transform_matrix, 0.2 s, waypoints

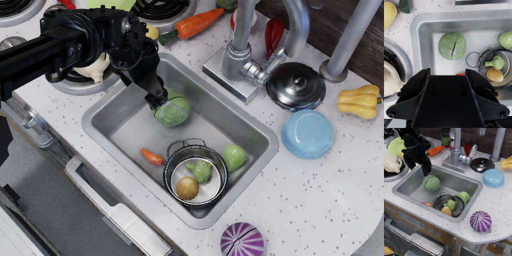R 316 147 61, 18 1 -98, -3 -100 -1, 49. Camera 138 -114 550, 33 31 -89, 68 -73 0
matrix: 0.984 -0.029 0.177 0.316 -0.031 -0.999 0.009 0.147 0.176 -0.014 -0.984 0.061; gripper: 0.049

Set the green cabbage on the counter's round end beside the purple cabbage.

matrix: 0.985 -0.048 0.165 0.315 -0.046 -0.999 -0.014 0.141 0.166 0.006 -0.986 0.036; gripper: 0.050
